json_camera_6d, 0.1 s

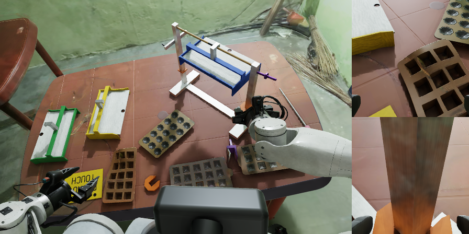R 259 -27 875, 4 -38 93, 99 -12 -10, 67. L -295 191 805, 44 -30 85, 89 29 -36, 82. Camera 851, -14 -55 -82
{"right": {"position": [0.259, -0.027, 0.875], "rotation": [-0.151, -0.918, -0.366, 0.988, -0.124, -0.095], "gripper": 0.067}, "left": {"position": [-0.295, 0.191, 0.805], "rotation": [0.139, -0.908, -0.395, 0.888, 0.291, -0.356], "gripper": 0.082}}

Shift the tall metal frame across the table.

{"right": {"position": [0.259, -0.025, 0.870], "rotation": [-0.151, -0.918, -0.367, 0.988, -0.125, -0.094], "gripper": 0.068}, "left": {"position": [-0.295, 0.191, 0.805], "rotation": [0.139, -0.908, -0.395, 0.888, 0.291, -0.356], "gripper": 0.082}}
